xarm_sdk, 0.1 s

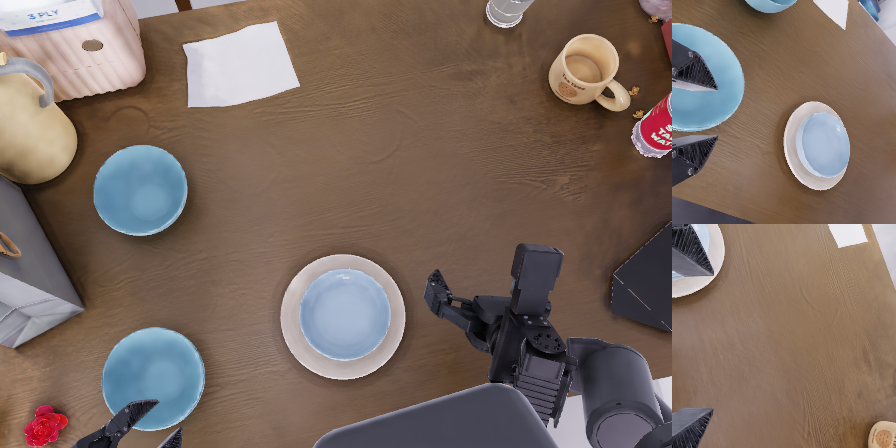R 280 -177 135, 61 0 -79, -24 -95 -19, 108. L 169 269 164, 46 -49 -74, -85 -49 -20, 43. Camera 155 44 1114, 23 -5 -97, -19 -98 0
right.set_servo_cartesian([280.4, -176.9, 134.5, -166.7, -35.4, -21.8])
right.set_gripper_position(850)
left.set_servo_cartesian([169.4, 268.9, 163.8, -165.0, -40.2, -69.6])
left.set_gripper_position(339)

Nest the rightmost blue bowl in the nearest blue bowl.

right.set_servo_cartesian([280.5, -176.8, 134.6, -166.6, -35.4, -21.9])
left.set_servo_cartesian([170.7, 289.1, 179.2, -164.5, -41.9, -70.4])
left.set_gripper_position(657)
